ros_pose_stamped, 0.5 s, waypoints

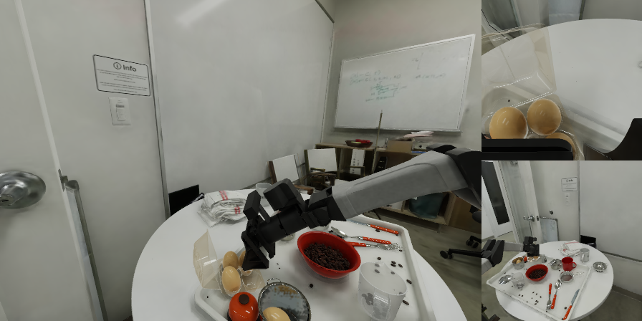R 654 200 50, 71 37 -60, 49 -87 4, 57. Camera 408 533 426, 62 -75 -24, -77 -64 1
pose: {position: {x: 0.6543, y: 0.2004, z: 0.0505}, orientation: {x: -0.863, y: -0.237, z: -0.435, w: 0.096}}
gripper: {position: 0.0570}

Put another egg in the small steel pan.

pose: {position: {x: 0.6568, y: 0.2007, z: 0.0542}, orientation: {x: -0.862, y: -0.236, z: -0.439, w: 0.096}}
gripper: {position: 0.0567}
